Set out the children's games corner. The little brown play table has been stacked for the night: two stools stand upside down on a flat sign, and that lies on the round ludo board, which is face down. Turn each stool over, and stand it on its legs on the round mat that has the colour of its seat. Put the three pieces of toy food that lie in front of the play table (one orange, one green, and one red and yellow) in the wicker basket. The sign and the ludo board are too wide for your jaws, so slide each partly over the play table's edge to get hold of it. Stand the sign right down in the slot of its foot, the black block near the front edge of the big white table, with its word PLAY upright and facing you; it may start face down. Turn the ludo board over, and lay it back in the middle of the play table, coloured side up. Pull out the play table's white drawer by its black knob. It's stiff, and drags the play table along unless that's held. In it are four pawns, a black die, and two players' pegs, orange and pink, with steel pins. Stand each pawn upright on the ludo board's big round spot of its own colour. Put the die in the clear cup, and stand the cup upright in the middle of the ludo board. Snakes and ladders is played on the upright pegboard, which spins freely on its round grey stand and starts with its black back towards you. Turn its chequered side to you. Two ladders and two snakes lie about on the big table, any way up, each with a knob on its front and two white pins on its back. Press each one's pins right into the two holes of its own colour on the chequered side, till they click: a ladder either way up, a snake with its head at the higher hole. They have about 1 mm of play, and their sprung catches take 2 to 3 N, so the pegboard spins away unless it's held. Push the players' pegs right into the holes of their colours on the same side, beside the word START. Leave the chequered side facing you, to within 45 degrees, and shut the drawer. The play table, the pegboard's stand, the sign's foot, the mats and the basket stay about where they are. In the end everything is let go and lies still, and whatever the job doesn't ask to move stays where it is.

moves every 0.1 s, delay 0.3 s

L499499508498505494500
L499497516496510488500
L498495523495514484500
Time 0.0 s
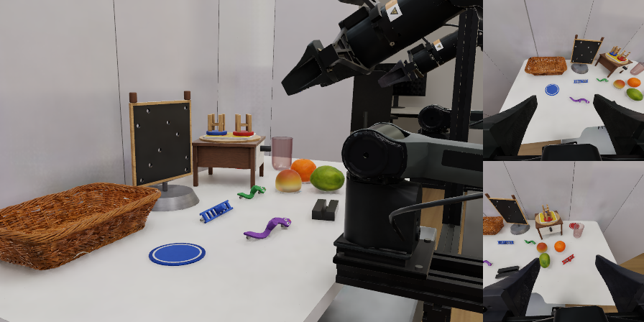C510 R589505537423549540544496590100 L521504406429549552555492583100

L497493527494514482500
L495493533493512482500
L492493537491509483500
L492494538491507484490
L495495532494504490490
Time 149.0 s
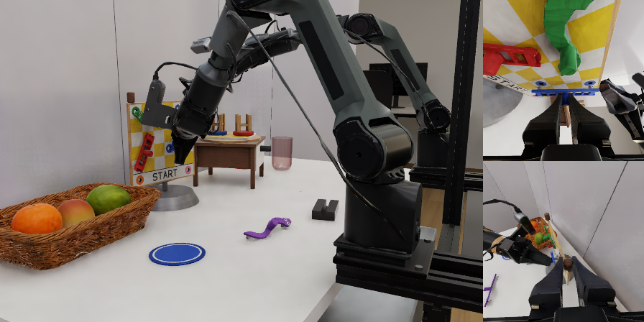C510 R466512516425549455449500586016 L465531501478520595520405525012

hold
L499499501
L498499502
L497499502
L498500502
L498501501
L498502502
L497502502
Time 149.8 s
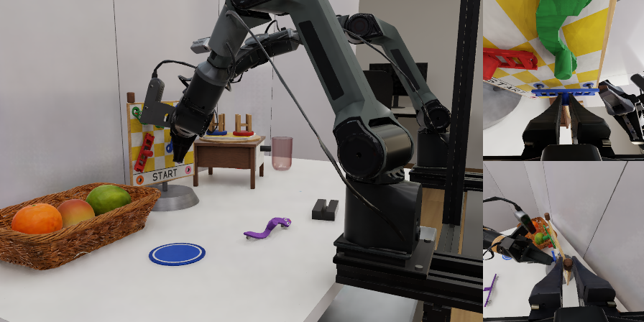C510 R466512516425549455449500586016 L465530502478520596521405524012

L497502502
L497502502
L497502502
L497502503
L497502502
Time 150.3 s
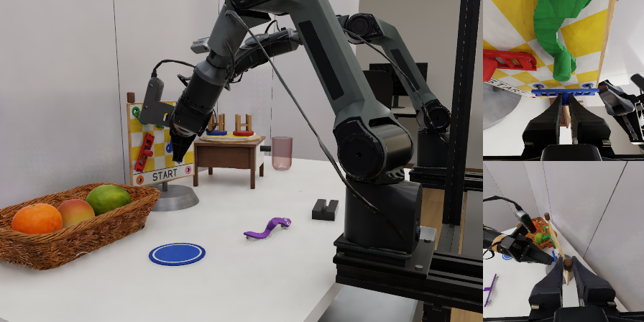C510 R466512516425549455449500586016 L465530502479520596521405525012

L497501502
L497502502
L497502502
L496502501
L496502501
L497501502
L497502502
L497502502
L497501502
L499501499
L502502497
L502502497
L504503496
L506502494
L507502494
L506500495
L505497497
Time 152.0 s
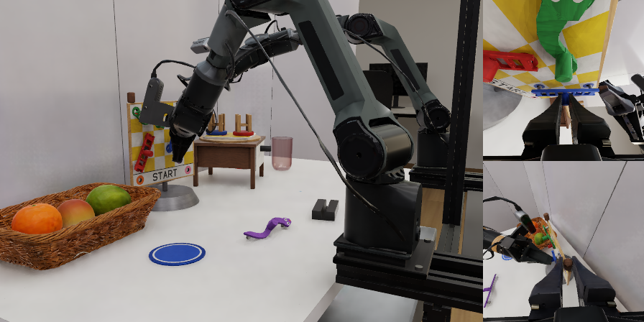C510 R466512516425549456449500586016 L464530501479521595521405525012

L503496499
L501496500
L499497502
L498497503
L499497502
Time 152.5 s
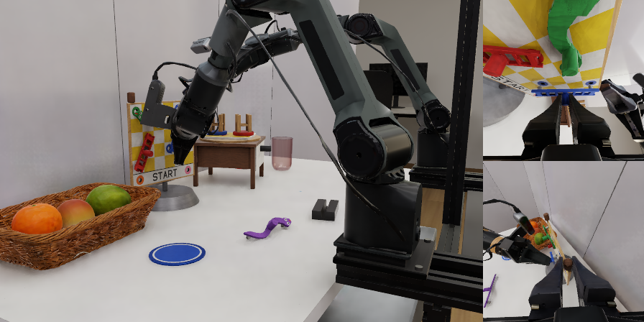C510 R466512516425549456449500586016 L465531500478522595520406526012

hold
hold
L501502500
L501502500
L501502500
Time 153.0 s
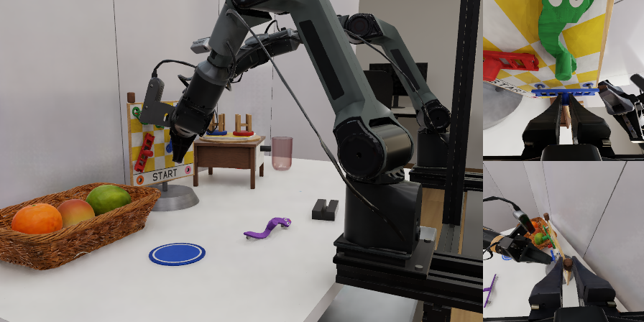C510 R466512516425549456449500586016 L464530501478520595521405525012

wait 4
L502502500
L504503500
L503503500
L502503501
L501502501
hold
hold
hold
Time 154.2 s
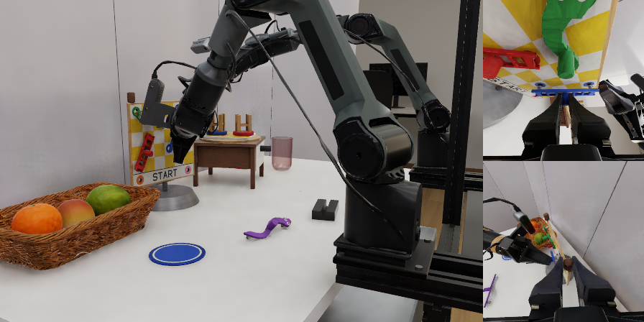C510 R466512516425549456449500586016 L465530501478520596520405525012

L500501501
L500501502
L499501503
L499500503
L498500503
L497499503
L497499503
L497499503
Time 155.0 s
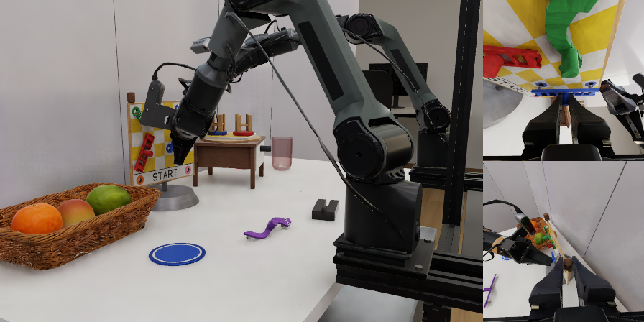C510 R466512516425549456449500586016 L465531501478520595520405525012

L497499502
L498500502
hold
hold
hold
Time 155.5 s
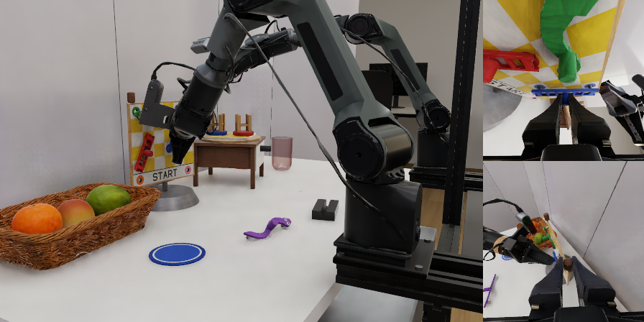C510 R466512516425549456449500586016 L464531502478520596521405524012

hold
hold
hold
hold
hold
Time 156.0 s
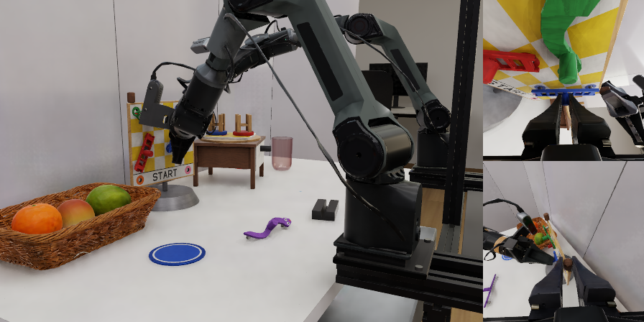C510 R466512516425549456449500586016 L464531502478520595520405525012

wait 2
L498500501
L497500503
L495501504
L495500505
L496500503
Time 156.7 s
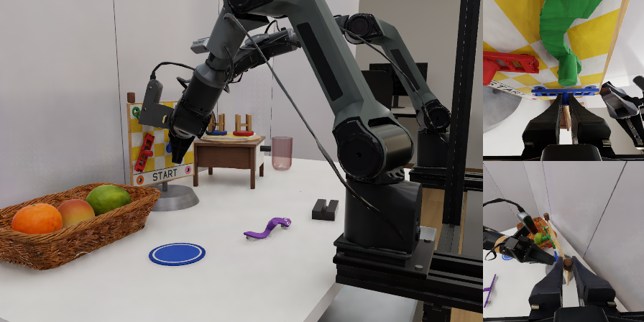C510 R466512516425549456449500586016 L463531503478520595520405525012

L498500501
L498500501
L498500502
L498501502
L498500501
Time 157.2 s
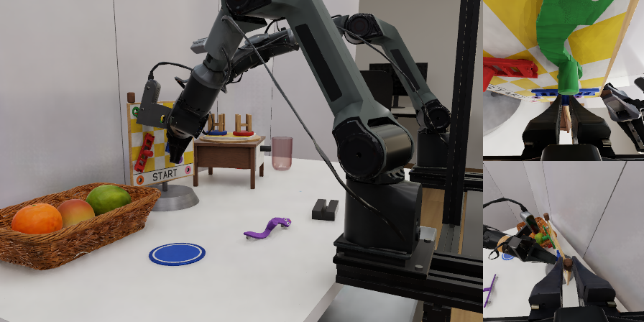C510 R466512516425549456449500586016 L462531504478520596520405525012

L498500501
L498500502
L498501502
L498500501
L498500501
L498500502
L498500501
L498500501500499501515
L498500501500499501515
L498501501500500501511
hold
L499498500
L499498500
L499498500
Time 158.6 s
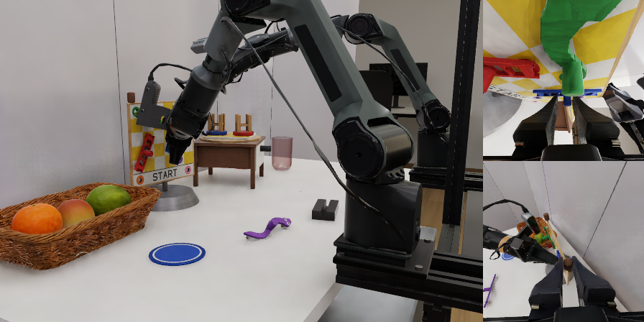C510 R466512516425549456449500586016 L462532504478521595521406525025

L507498489500500501500
L514498478499500502500
L521502469495501503500
L525502465493502505500
L526507464489504509500
L529512465486505511500
L530517465482506513500
L530519464481507514500
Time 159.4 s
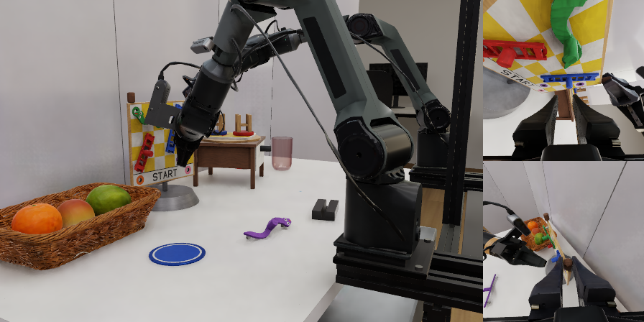C510 R466512516425549456449500586016 L469533496479526594525408531025

L521514474486505510500
L522514474486505509507
L525516471484505510507
L521513476487504508500
L524515475486505509500
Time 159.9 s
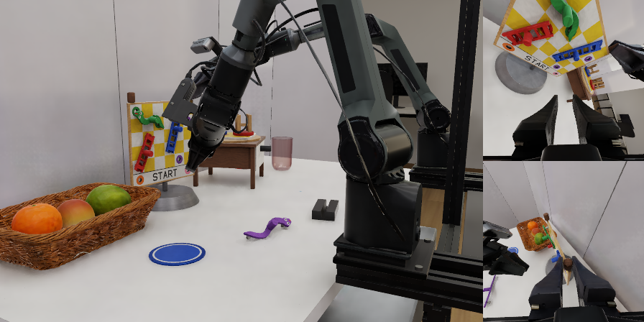C510 R466512516425549456449500586016 L478538485480541589542421546027

L528516473484506510500
L523513478487505508500
L523514475487505508500
L525516472485505510500
L521513476488504508500
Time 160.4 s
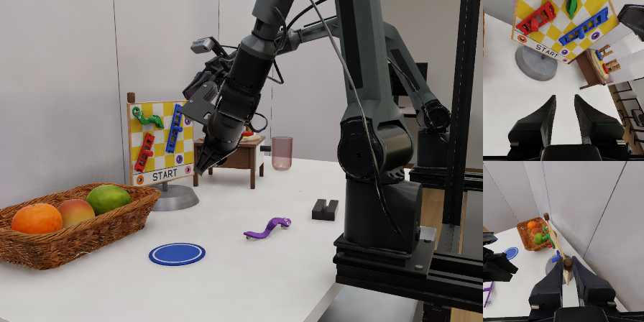C510 R466512516425549456449500586016 L486542475479555581555438556032

L522514475487504508500
L525515471485504509500
L521512476488504507500
L521514474487504508500
L523515473486504509500
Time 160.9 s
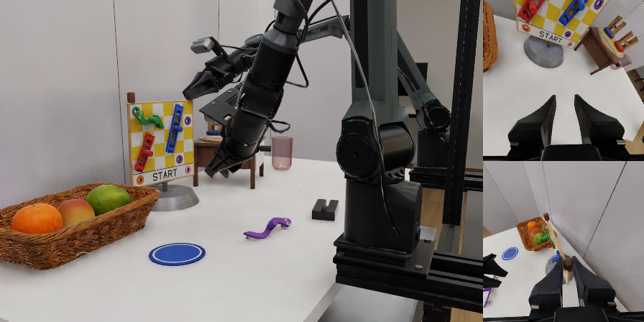C510 R466512516425549456449500586016 L494547467476565572566456561032

L525516470484505510500
L524516469484504510500
L521514471486503509500
L520514473487503508500
L518513474488503507500
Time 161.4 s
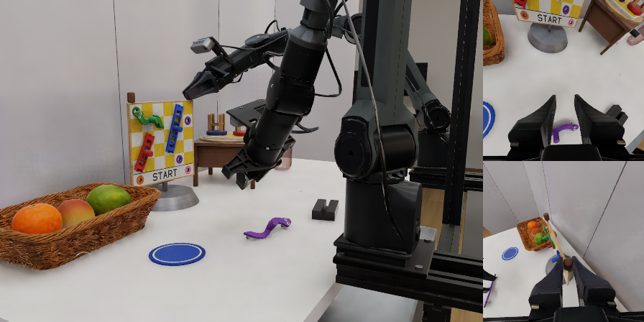C510 R466512516425549456449500586016 L503552458471574560575478562032

L517512474488503507500
L517512474488503507500
L515510476489502508500
L510508479491501507500
L507506480493500506500
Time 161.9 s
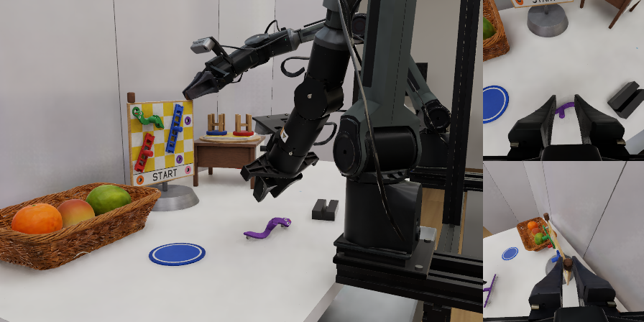C510 R466512516425549456449500586016 L511557450466580549580497560032

L506506482494501505500
L506506483494501504500
L504506484495500504500
L504506484495500504500
L503506484495500504500
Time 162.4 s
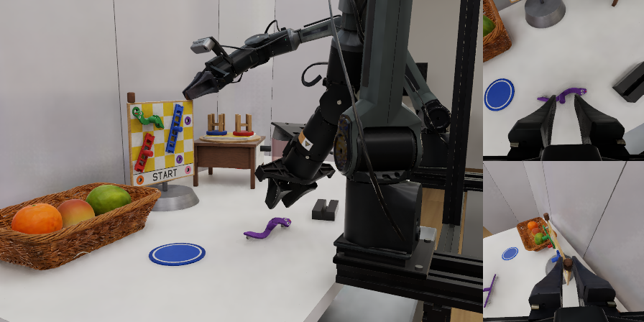C510 R466512516425549456449500586016 L515559445461582542582509557032

L503507484494500504500
L501506485495500503500
L499505487496500502500
L498504488497499501500
L498504489497499501500
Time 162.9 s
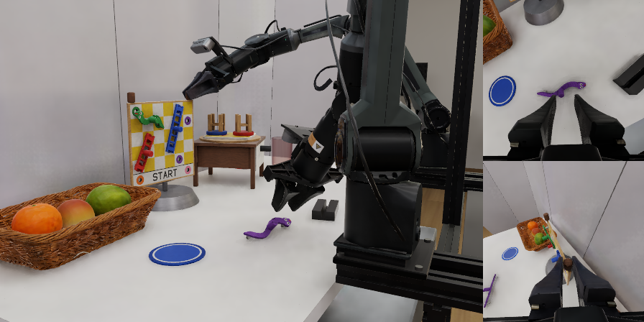C510 R466512516425549456449500586016 L518560443459582539582515555032

L498504490
L498503491
L498503492
L499502495
L499501497
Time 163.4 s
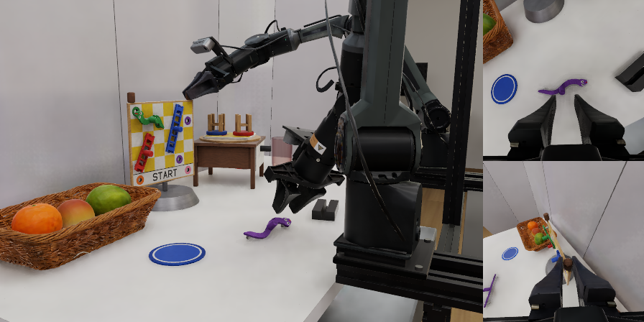C510 R466512516425549456449500586016 L518560441458582538582517554032

hold
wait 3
L495506505501500501500
L491513509502500501500
L489516512
L489515514503501501500
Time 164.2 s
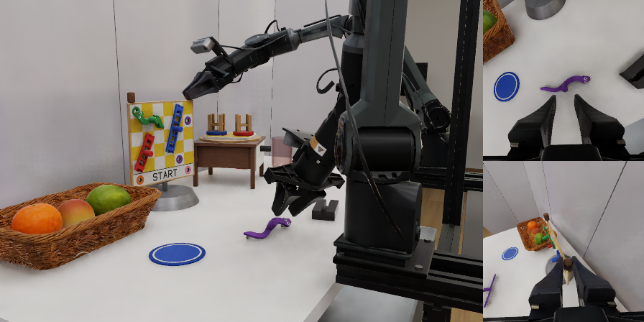C510 R466512516425549456449500586016 L518561439457583536582519554032

L491513513
L491510514503501500500
L494505511
L496501509
L498499507
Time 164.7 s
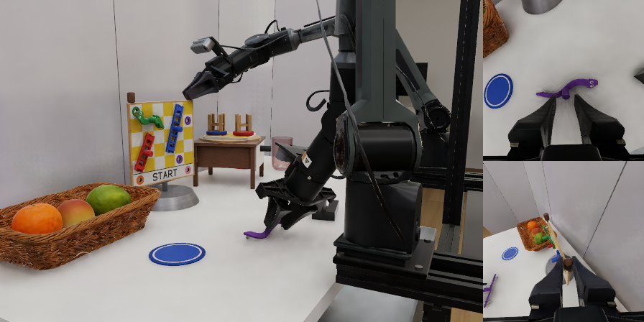C510 R466512516425549456449500586016 L514568442456582536582520554032

L498498505
L498498505502499501468
L498498505501500501468
L498498504501500500483
L499499503501500500489
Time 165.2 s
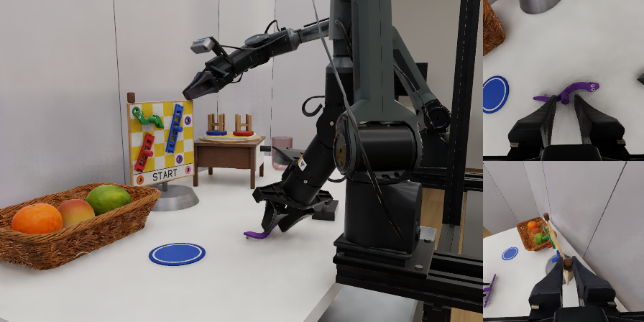C510 R466512516425549456449500586016 L513569443457582537582519554025

L500500501500500500489
L501500500500500500489
L501490500
L500479500
L501472499
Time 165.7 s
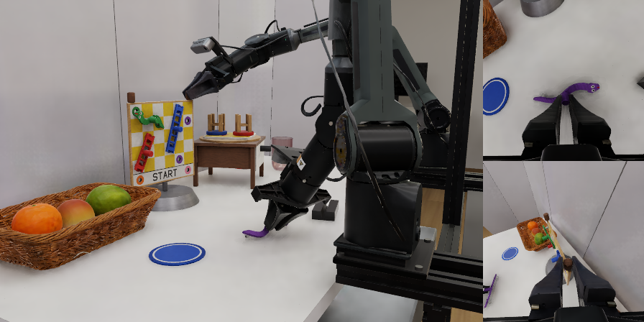C510 R466512516425549456449500586016 L513569444456581538582518555012

L501472498
L502482497
L503492498
L503498499
L503499501
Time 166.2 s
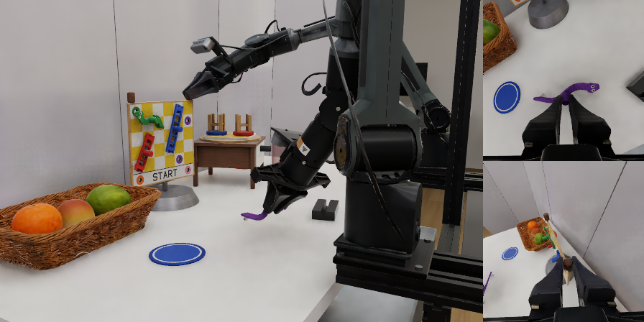C510 R466512516425549456449500586016 L512560444455581538582519555012

L502499501
L502499501
L502499501
hold
hold
